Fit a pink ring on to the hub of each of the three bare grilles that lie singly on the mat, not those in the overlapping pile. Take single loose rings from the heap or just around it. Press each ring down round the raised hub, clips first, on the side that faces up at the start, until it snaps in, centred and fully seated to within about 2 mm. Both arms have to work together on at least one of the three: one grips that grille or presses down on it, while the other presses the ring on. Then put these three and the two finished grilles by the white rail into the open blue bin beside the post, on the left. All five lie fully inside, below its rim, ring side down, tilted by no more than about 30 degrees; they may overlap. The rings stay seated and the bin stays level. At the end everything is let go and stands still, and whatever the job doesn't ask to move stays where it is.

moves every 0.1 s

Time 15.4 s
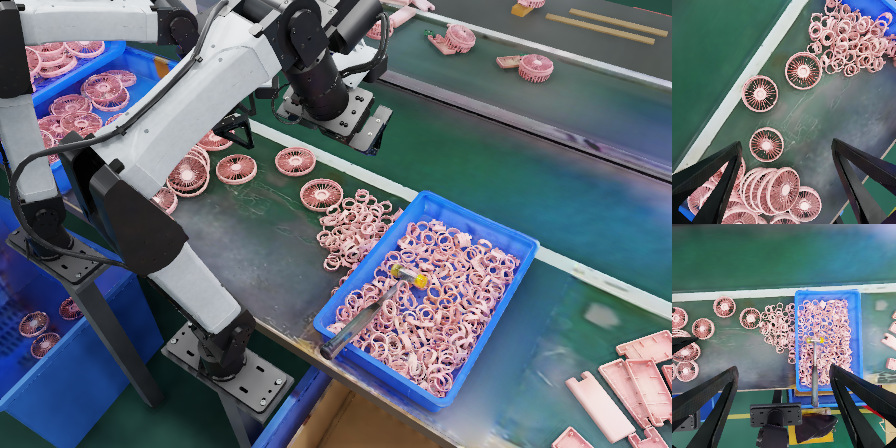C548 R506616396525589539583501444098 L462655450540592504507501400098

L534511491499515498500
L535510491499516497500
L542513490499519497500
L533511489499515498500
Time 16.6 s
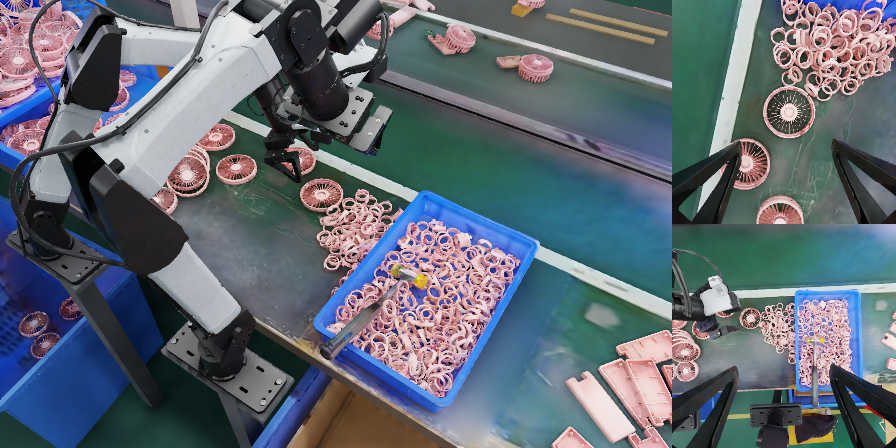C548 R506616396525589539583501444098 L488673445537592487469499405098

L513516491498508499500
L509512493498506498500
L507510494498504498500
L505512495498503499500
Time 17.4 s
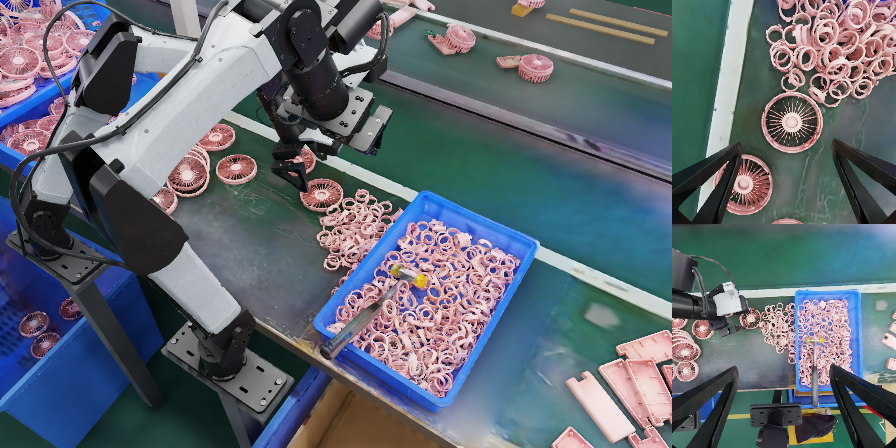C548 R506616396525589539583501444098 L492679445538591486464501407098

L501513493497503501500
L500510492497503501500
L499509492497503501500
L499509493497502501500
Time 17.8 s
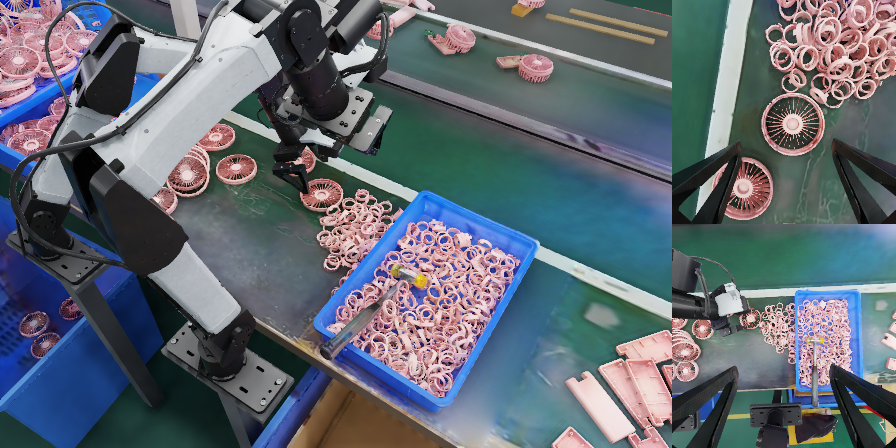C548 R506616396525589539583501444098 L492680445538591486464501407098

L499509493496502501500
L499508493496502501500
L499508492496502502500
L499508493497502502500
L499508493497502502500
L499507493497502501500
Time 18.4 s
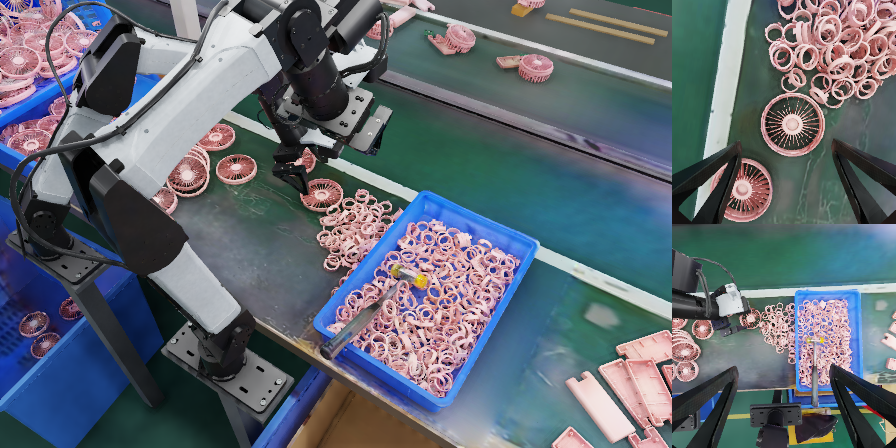C548 R506616396525589539583501444098 L492681445538591486464501407098

L499506493497502501500
L499507493497502501500
L498507493497502501500
L498507493497502501500
L498507493497502502500
L499505493497502501500
L499505493497502501500
L499505493497502501500
L499505493497502501500
L499505493497502501500
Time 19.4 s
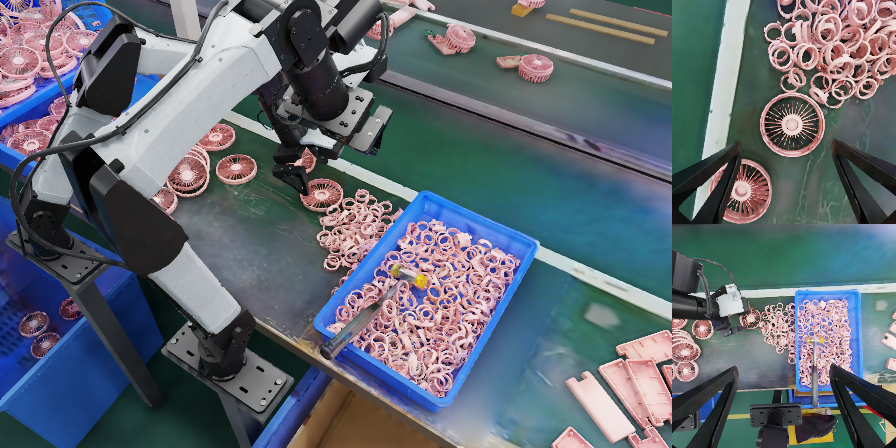C548 R506616396525589539583501444098 L492681444538591486464501407098

L499505494497502501500
L498505495497502502500
L498505497
L498502498
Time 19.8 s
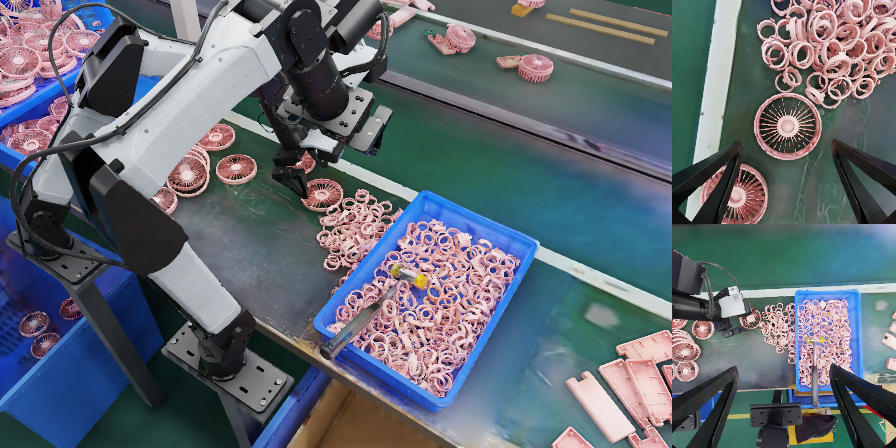C548 R506616396525589539583501444098 L492682443537591483462498407098

hold
L501497500
L501497500
L501497500
L506502498
L510506496
L512510495
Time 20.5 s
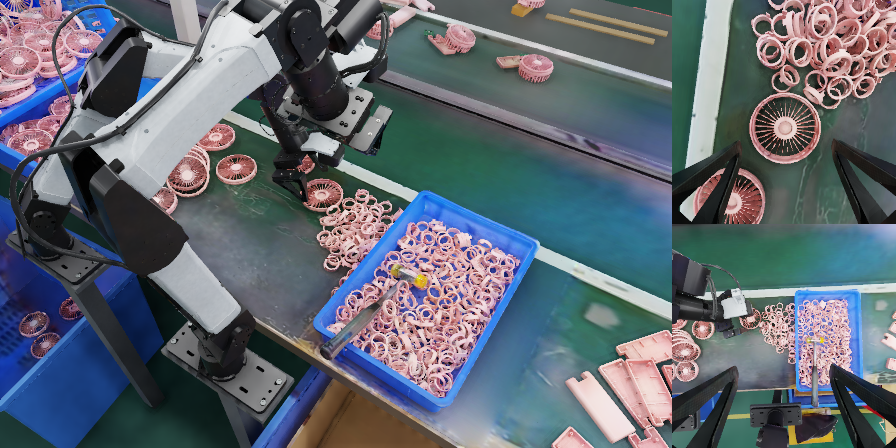C548 R506616396525589539583501444098 L492685442535592482461497408098

L513510496
L511505499
L510502503501498497500
L508501504501498497500
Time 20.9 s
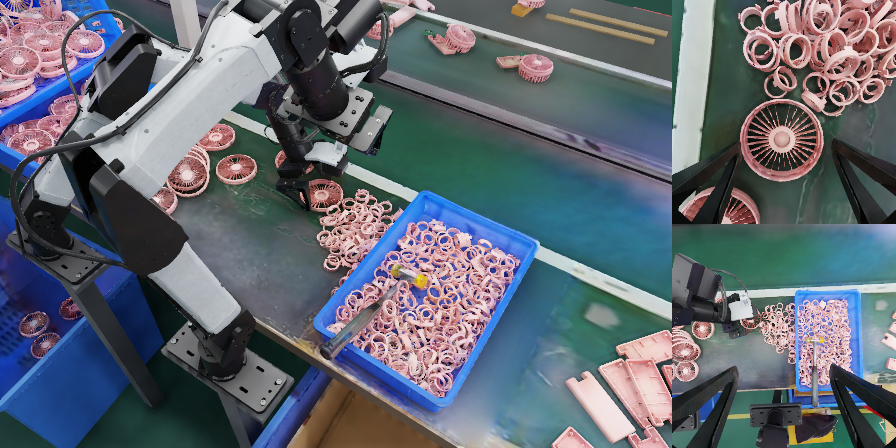C548 R506616396525589539583501444098 L494688440535592481460496408098

L507502504501498497500
L504506503
L502510502
L500512501
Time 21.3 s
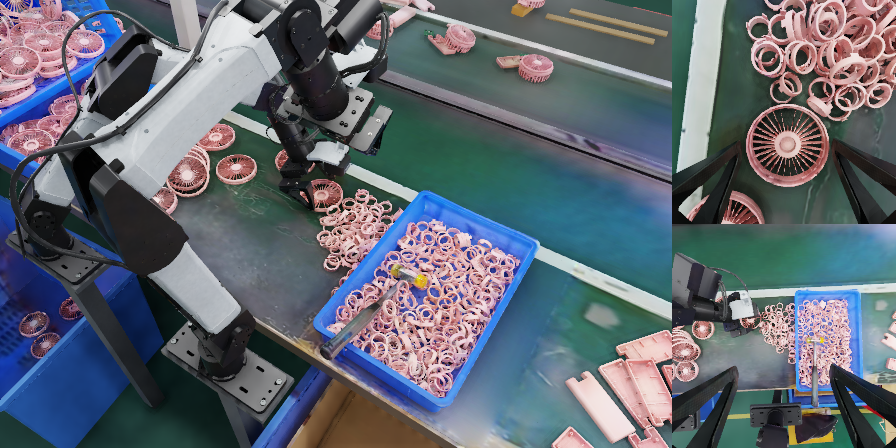C548 R506616396525589539583501444098 L495689441538591482460499408098

L499510501
L499507501
L500504501
L500503501
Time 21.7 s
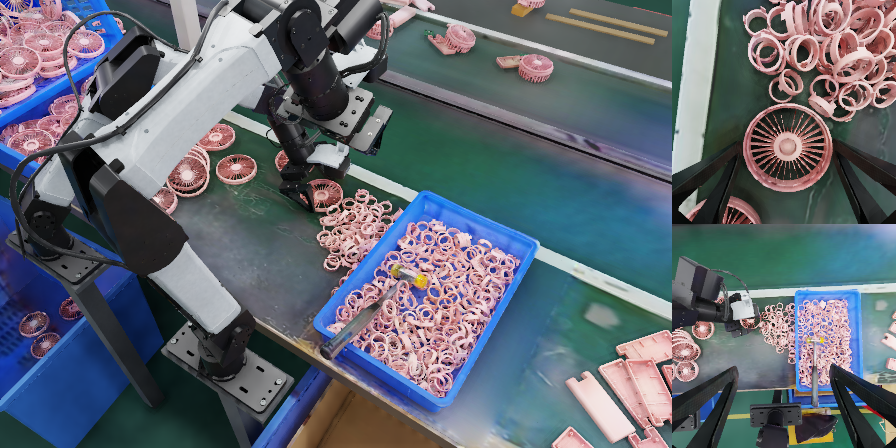C548 R506616396525589539583501444098 L495690441538591482460499408098

L500504501
L500504501
L499504501
L499503501
L499503501
L499503501
L499503501
L499503501
L499503500
L499503501
L499503501
L499503501
L499503500
L499503501
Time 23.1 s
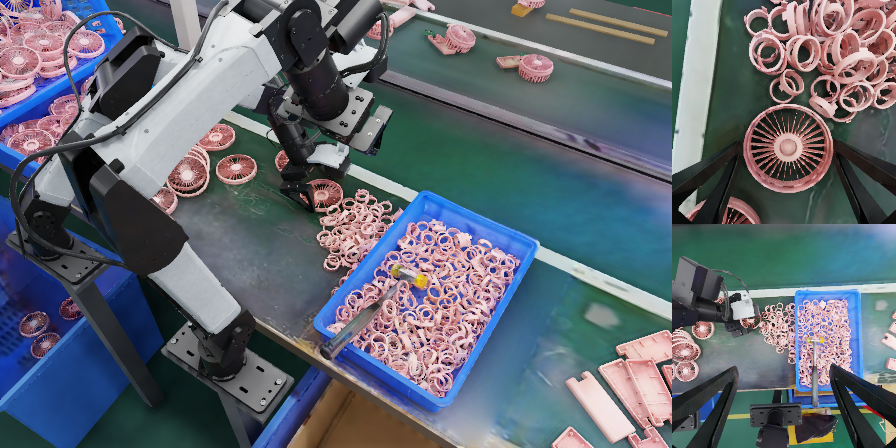C548 R506616396525589539583501444098 L496690441538591483461499408098

L499503501
L499503500
L499502501
L499502501
L499502501
L499502501
L499502500
L499502501500499501479
L499502501500499501479
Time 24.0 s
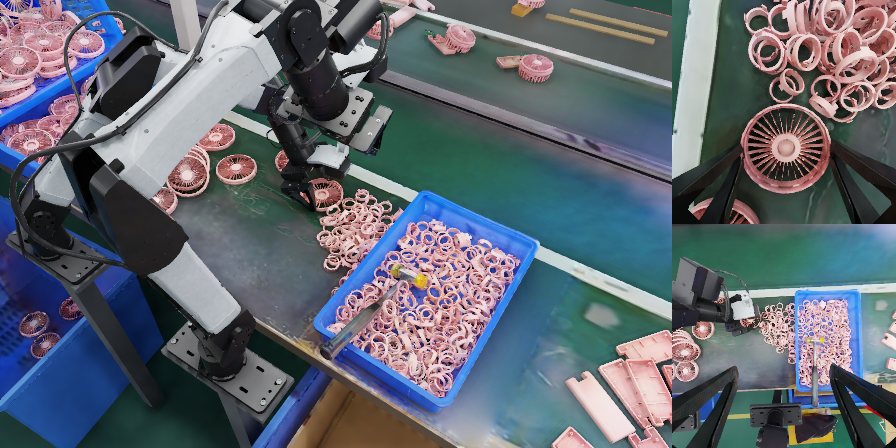C548 R506616396525589539583501444098 L495690441538591483461498408089

L499502501500499501488
L499502501500499501489
L499502501500499501489
L499502501500499501489
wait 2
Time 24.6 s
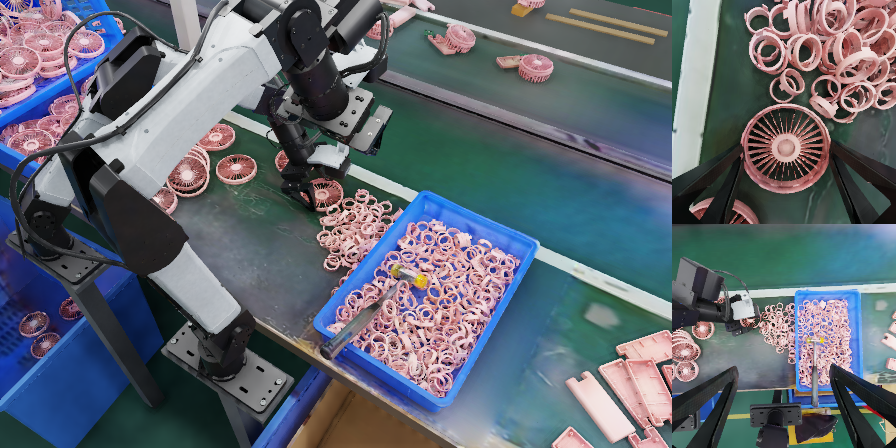C548 R506616396525589539583501444098 L495691441538591483462498408088

L499484501
L498467501
L485452507
L473440514
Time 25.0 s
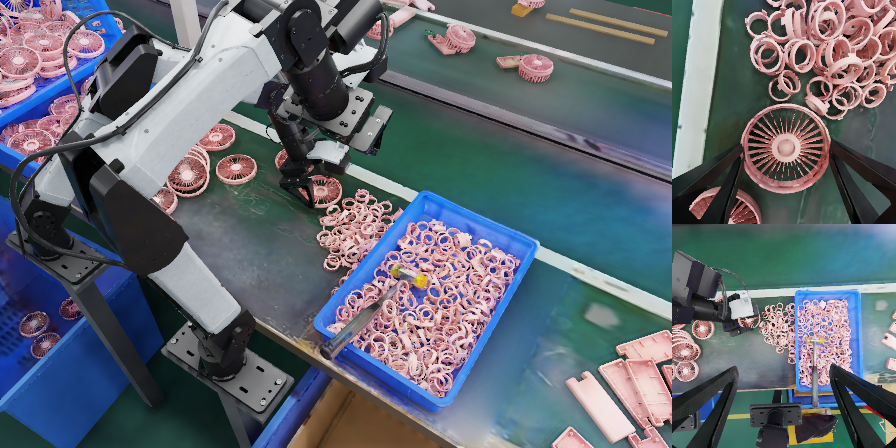C548 R506616396525589539583501444098 L494687441535592481462495408088

L455435520
L463443519502500496490
L458446520502500496490
L461460515501498497490
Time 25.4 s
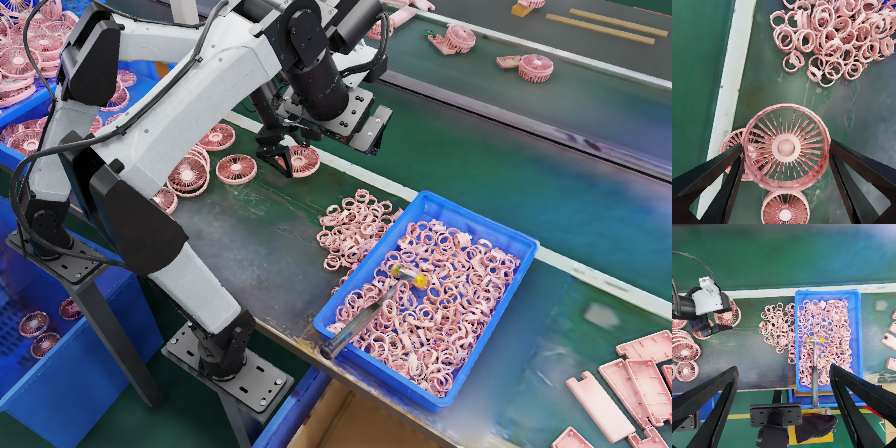C548 R506616396525589539583501444098 L482673449536592485467497406088

L456468513500496498490
L457468515500493497490
L469469514501494495490
L472472516502491495490
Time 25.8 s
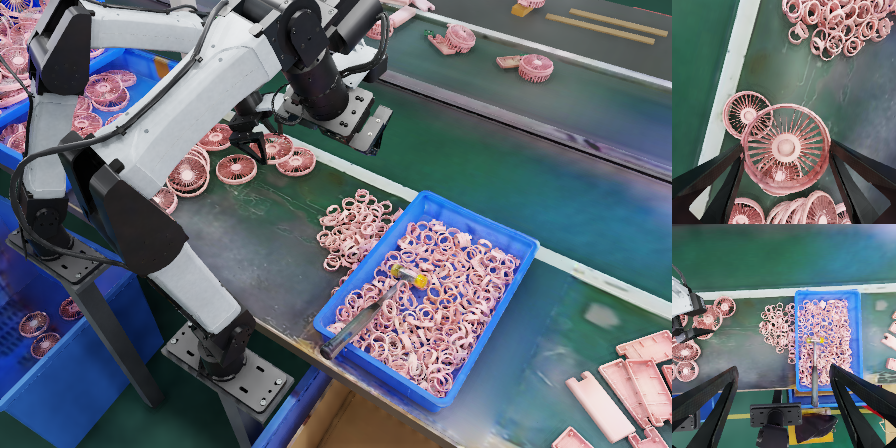C548 R506616396525589539583501444098 L469669454535593487475496403088

L470476516502487495490
L470479515502486496490
L468478522503483495490
L469477526504481494490
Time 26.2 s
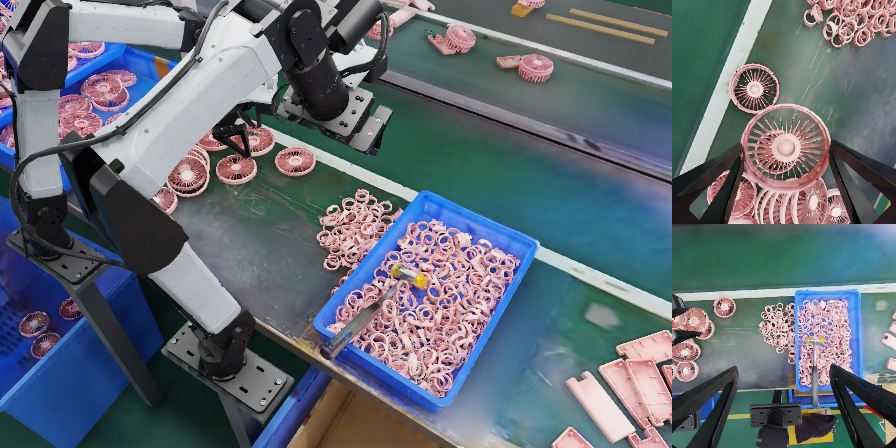C548 R506616396525589539583501444098 L459668458536593490489494401088

L473480523504483495490
L471480524505481496490
L470481526505480496490
L472482523505482496490
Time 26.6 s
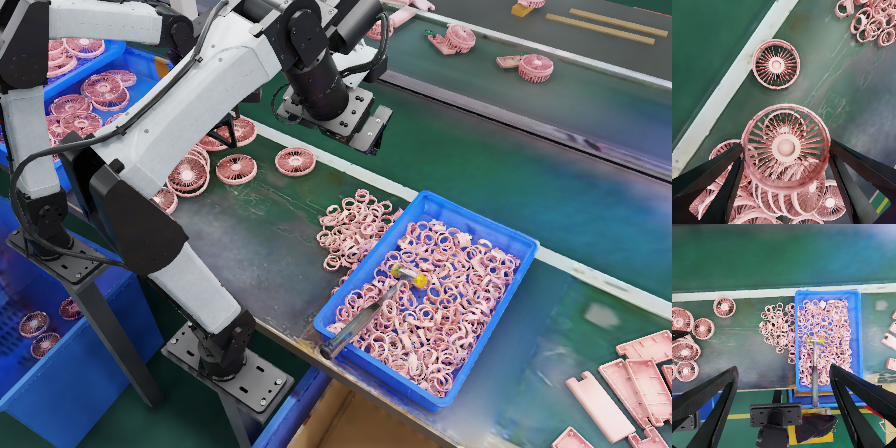C548 R506616396525589539583501444098 L449667464538593497509494401088

L469481525506481496490
L468481526506480497490
L471482523506483497490
L469481525506481497490
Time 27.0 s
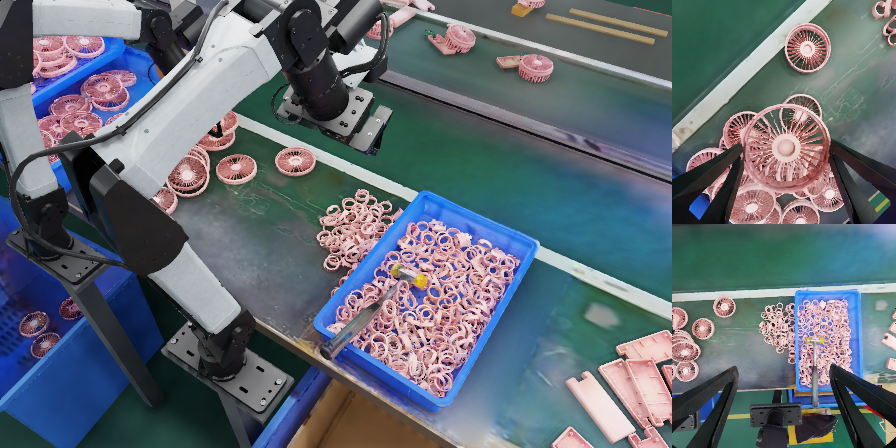C548 R506616396525589539583501444098 L439666471537593506528495404088

L467482525506480497490
L470483522505483498490
L468482524506482498490
L466483525506481498490
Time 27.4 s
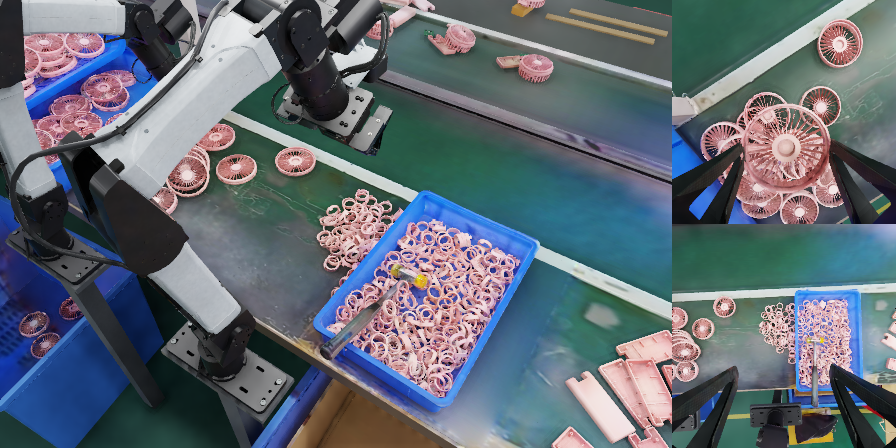C548 R506616396525589539583501444098 L430666476535593512543495410088

L469483522506482498490
L467482523506481498490
L466482524506480498490
L469483522506482498490
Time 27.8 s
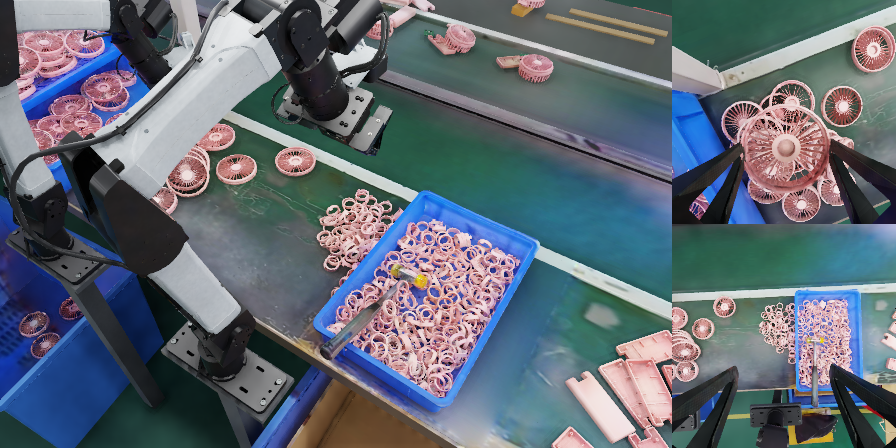C548 R506616396525589539583501444098 L419665484532593519562495422088

L467484524506482499490
L466484526506482499490
L466483526506483499490
L465483532507484500490
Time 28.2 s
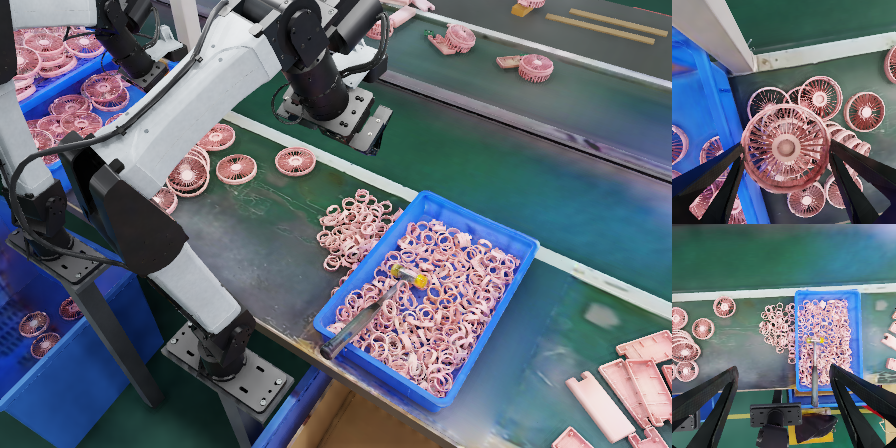C548 R506616396525589539583501444098 L408665489527593524575495434088

L467483536507486500490
L468484541507486500490
L474486533506490500490
L476488533505493500490
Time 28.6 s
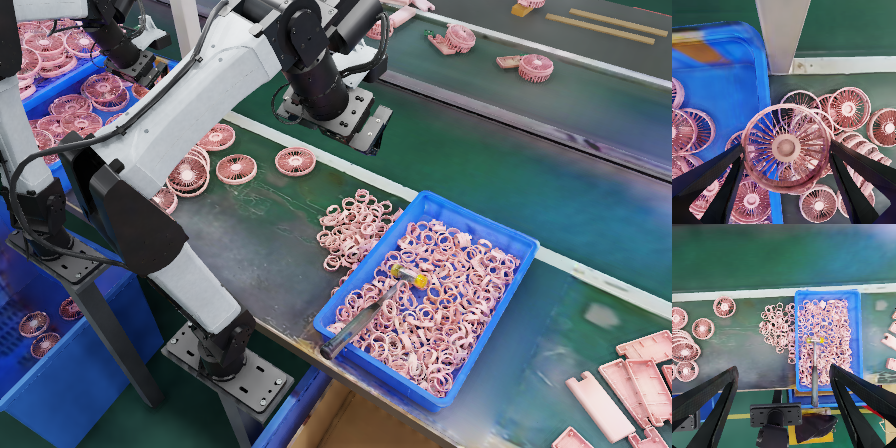C548 R506616396525589539583501444098 L399664498523593529583496444088

L477487536505495500490
L474487542505496500490
L478488532505497500490
L480490530504500500490
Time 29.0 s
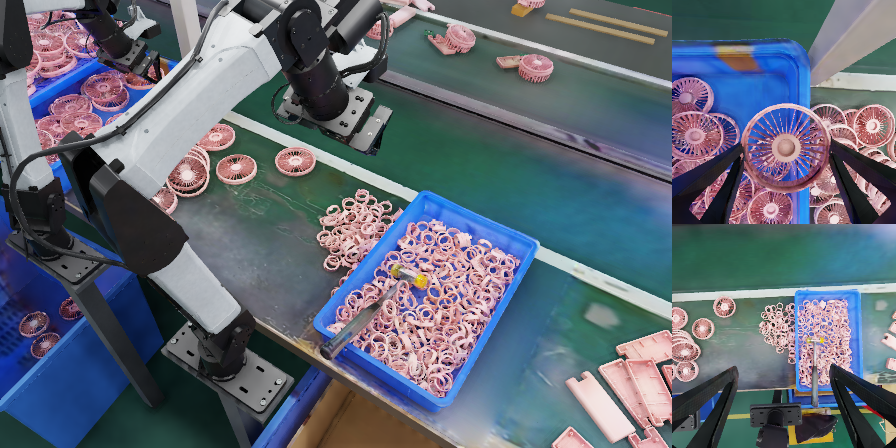C548 R506616396525589539583501444098 L391665510521593532587497452088

L482491532504502500490
L480491540504503500490
L483492531504503500490
L486503523503503500490
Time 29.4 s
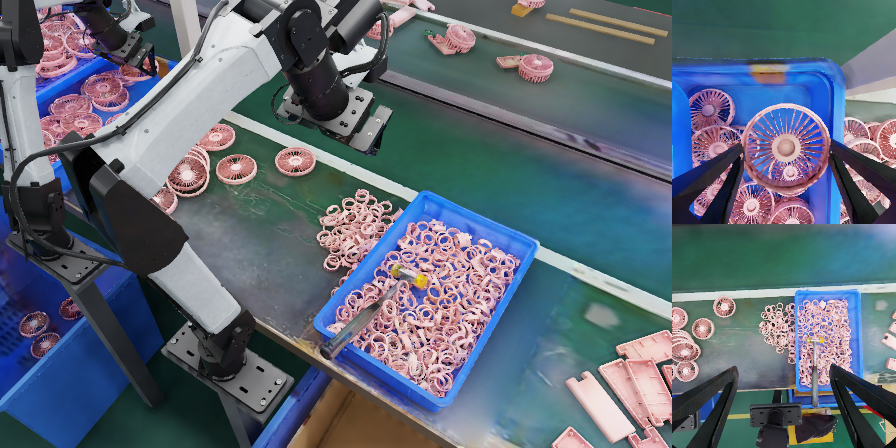C548 R506616396525589539583501444098 L385666520520592533588498453088

L489513519503504500490
L491514519503504499490
L493520518505503499490
L496518515506503499490
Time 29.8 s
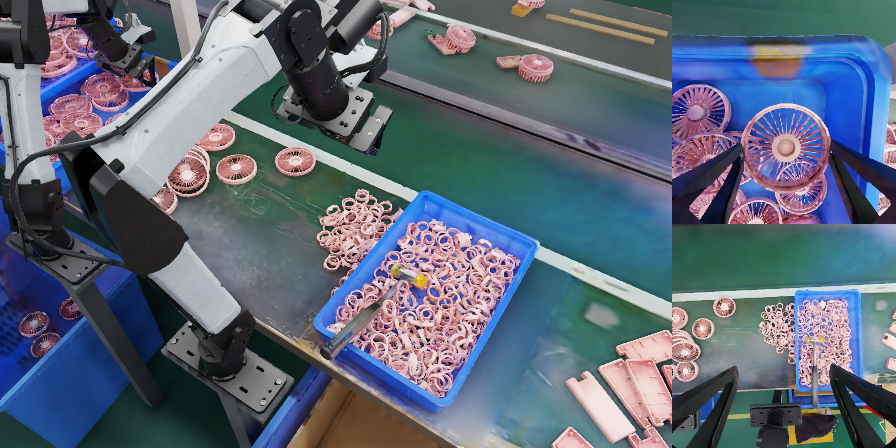C548 R506616396525589539583501444098 L382675522520594529588496452088

L499515512508503499490
L500516509506503499490
L500515508505502499490
L500512509505502500490
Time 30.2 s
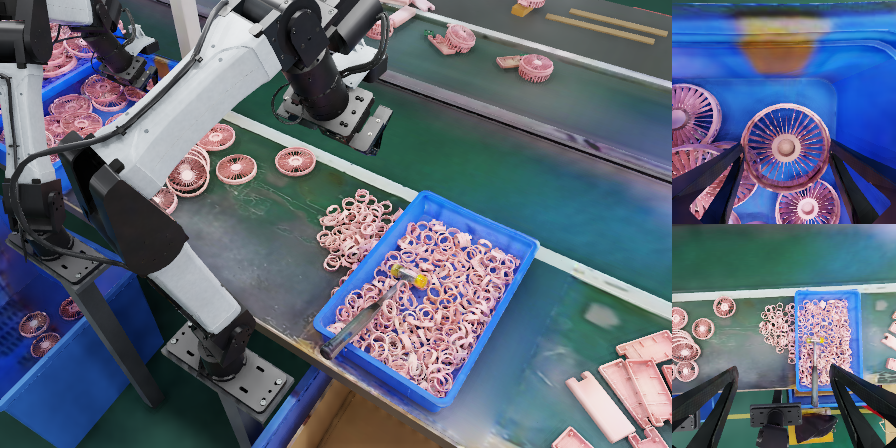C548 R506616396525589539583501444098 L382683524521593530587496451088

L499508508505502500490
L499505506505502500490
L499501506505502500490
L499501505504502500490
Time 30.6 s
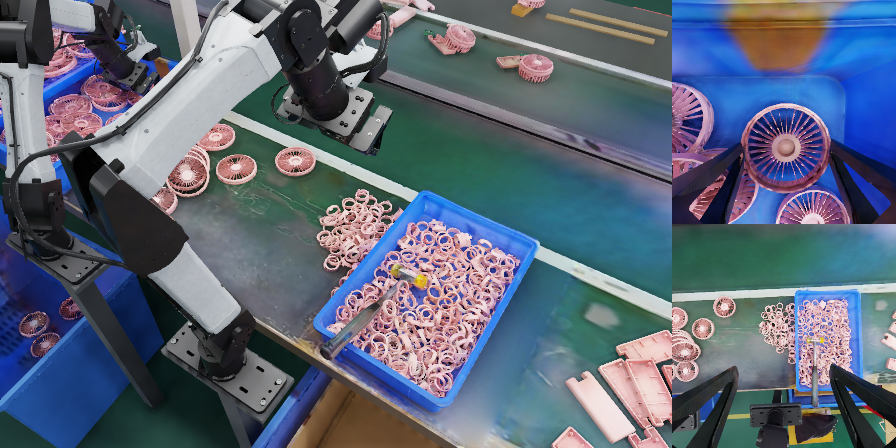C548 R506616396525589539583501444098 L382687524521593531587497451088

L499502506504502500490
L499504505504502500490
L499505503503502500490
L499502503503502500490
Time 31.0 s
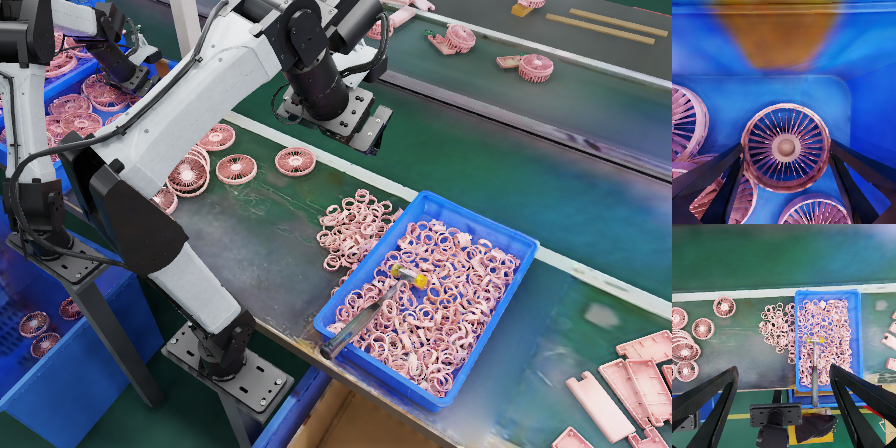C548 R506616396525589539583501444098 L382689525521592532587497451088

L499499504503502500490
L499498503503502500490
L499498502503502500490
L499498502502502500490
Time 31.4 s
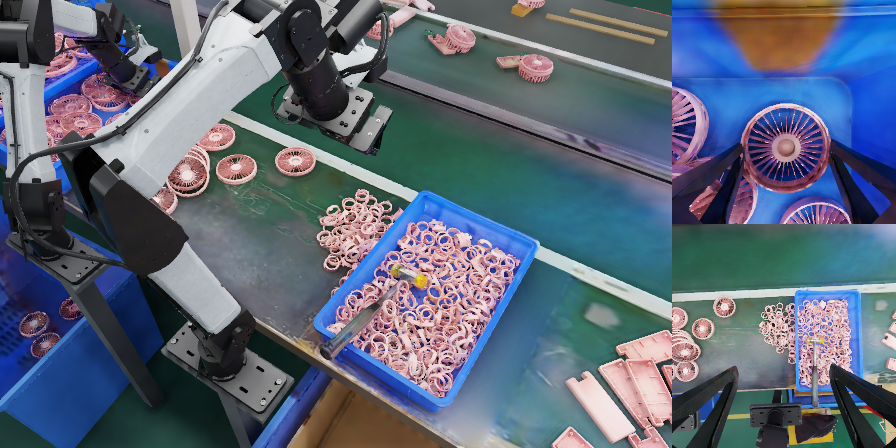C548 R506616396525589539583501444098 L382689525521592533587497451088

L499498502
L499498502
L499498502
L499498502
L499498502
L499498502
L499498502
L499498501
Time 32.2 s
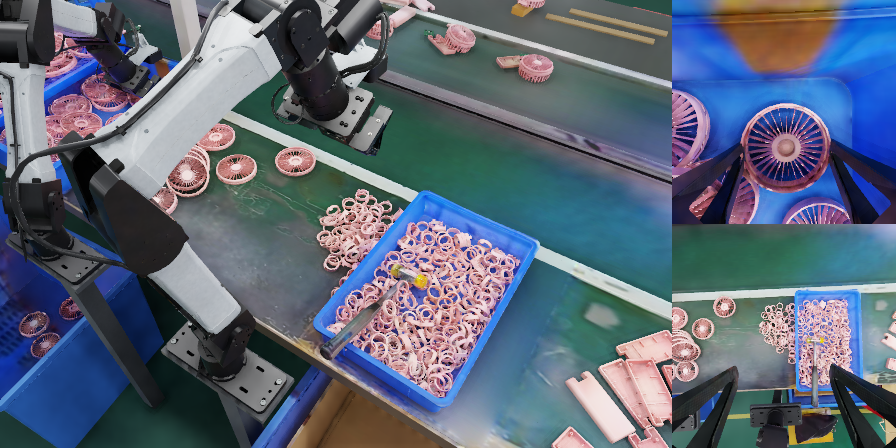C548 R506616396525589539583501444098 L382689525521592533586498450088

L499498500
hold
L499498500
L499498500
L499498500
L499498500
L499498500
L499498500
L499498500
L499498500
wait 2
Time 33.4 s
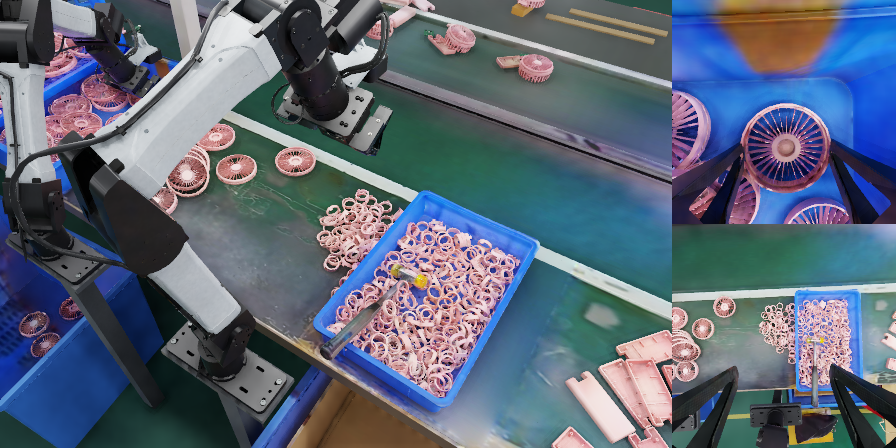C548 R506616396525589539583501444098 L382689525522592534586498449088

L500498500500500500514
L500498500500500500510
L500498500500500500508
hold
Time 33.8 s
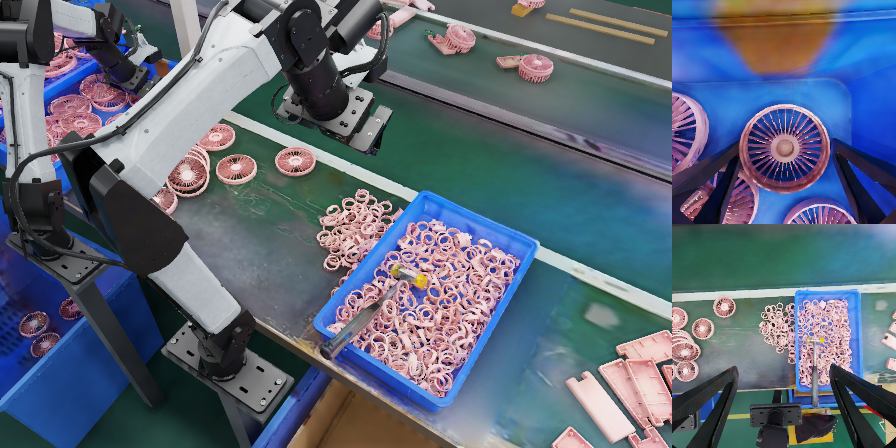C548 R506616396525589539583501444098 L382689525523591534586498449097

hold
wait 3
L499475499
L499451499
L501429498
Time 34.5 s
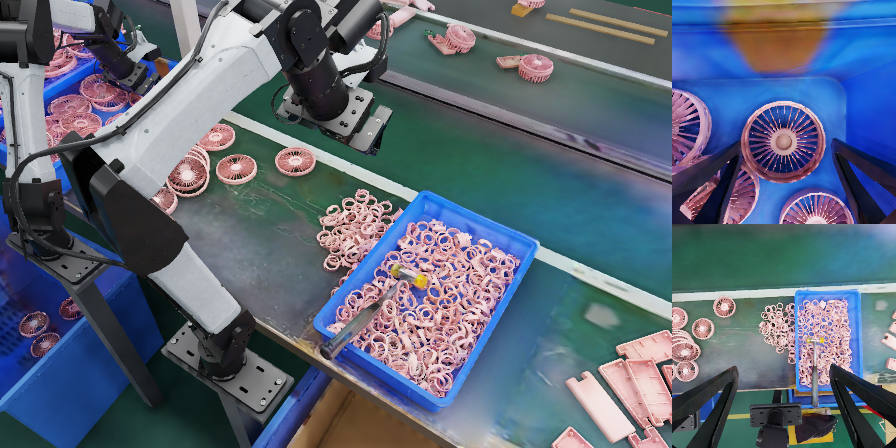C548 R506616396525589539583501444098 L382685525522592531586496449097

L503413498503500500500
L512427485503500500500
L521451471
L527473460
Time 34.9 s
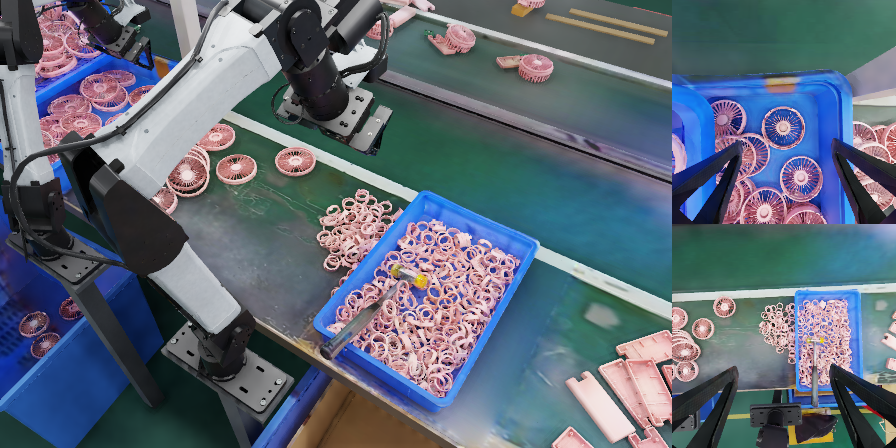C548 R506616396525589539583501444098 L384663523522591536586500449097

L524490468497500500500
L525496471
L524497471
L527496467
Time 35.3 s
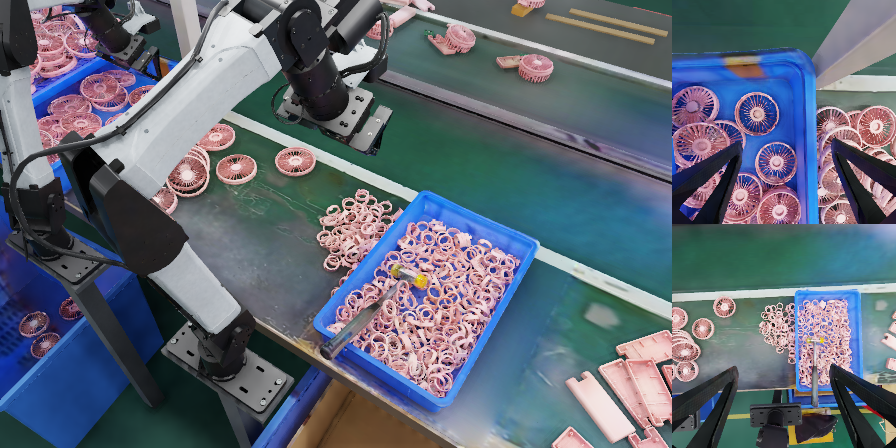C548 R506616396525589539583501444098 L391664511521593530586497448097

L524491478504498500500
L526489481505498499500
L527491481505498499500
L530495473504498499500
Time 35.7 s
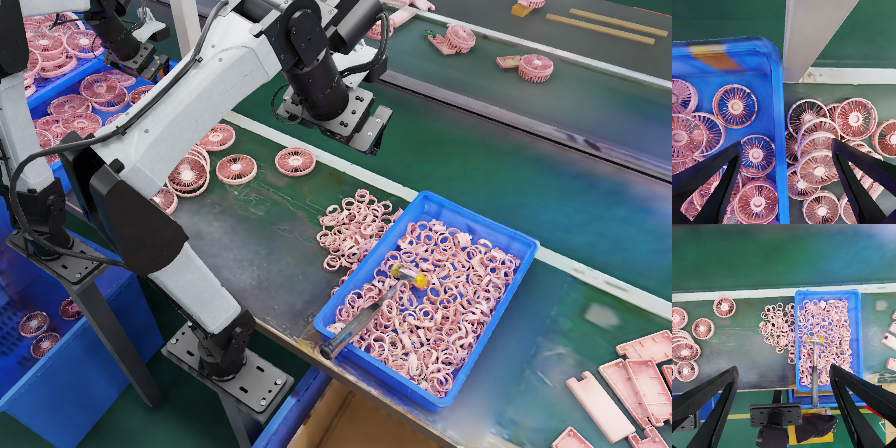C548 R506616396525589539583501444098 L398663503521593531585498448097

L524494480504498499500
L527493482505498499500
L530494484505498499500
L534497479504499499500
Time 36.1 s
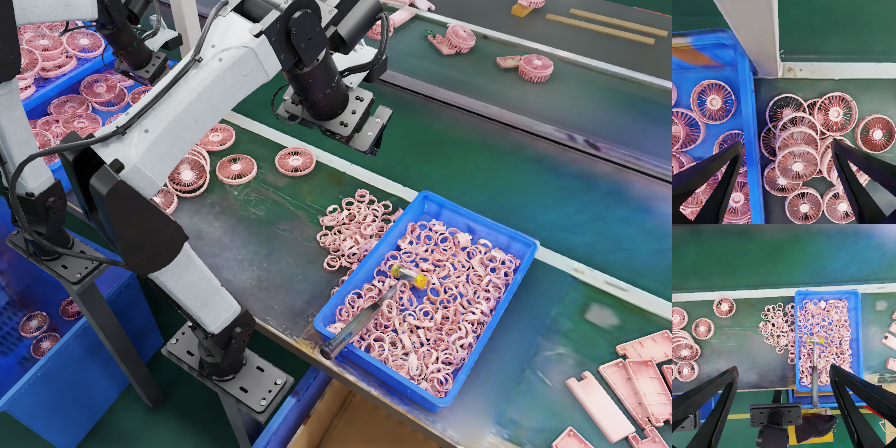C548 R506616396525589539583501444098 L408663494521593531585499447097

L529496483504500498500
L530496486504500498500
L533497488504500498500
L539499486504501498500
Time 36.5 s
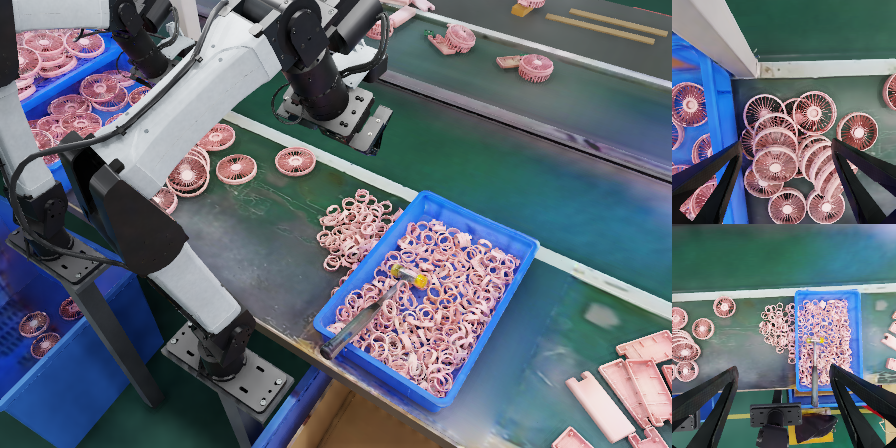C548 R506616396525589539583501444098 L418663488522593531583499444097

L533499488503501498500
L533500490503501498500
L535502492503501499500
L541504491503502499500
